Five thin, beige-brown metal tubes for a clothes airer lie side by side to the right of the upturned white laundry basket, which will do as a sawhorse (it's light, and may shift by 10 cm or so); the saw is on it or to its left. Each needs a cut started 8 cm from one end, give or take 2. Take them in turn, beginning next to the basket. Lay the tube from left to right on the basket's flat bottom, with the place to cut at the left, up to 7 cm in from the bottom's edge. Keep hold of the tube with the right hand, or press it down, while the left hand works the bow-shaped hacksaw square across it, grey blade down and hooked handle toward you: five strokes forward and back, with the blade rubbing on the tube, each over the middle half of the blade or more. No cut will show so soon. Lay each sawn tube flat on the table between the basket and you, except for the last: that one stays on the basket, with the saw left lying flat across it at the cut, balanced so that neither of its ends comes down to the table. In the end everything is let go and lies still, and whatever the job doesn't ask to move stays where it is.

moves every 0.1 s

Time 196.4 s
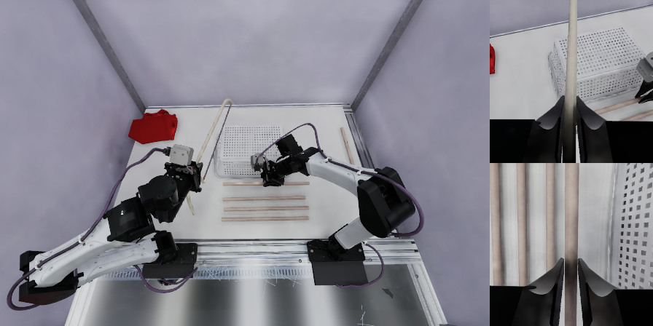C559 R515694341430571498498500600014 L464637332528518594596501471011

R501502499
R501503498
R501503498
R501503498
R501503498
R501503498
R501503498
R501503498
R501503498
R501517498
R501531498
R501540498
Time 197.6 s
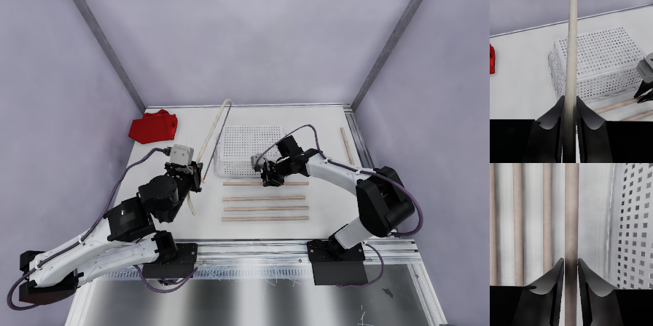C559 R515697342429571499498500600014 L464637333528518594596501471011

R502545497
R501536500
R499528502
R499522503
R500520501
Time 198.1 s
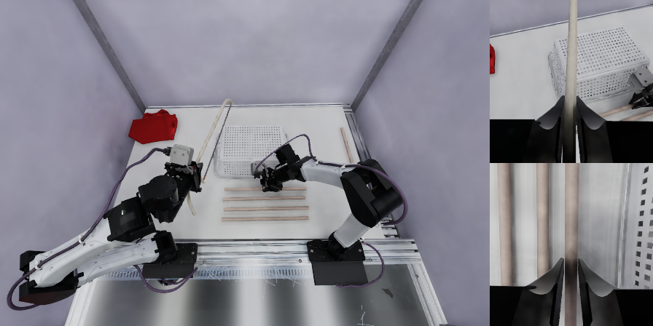C559 R515708341430571498498501600014 L464637333528518594596501471011

R501520499
R502520498
R502519497
R503519497
R503517496499501499522
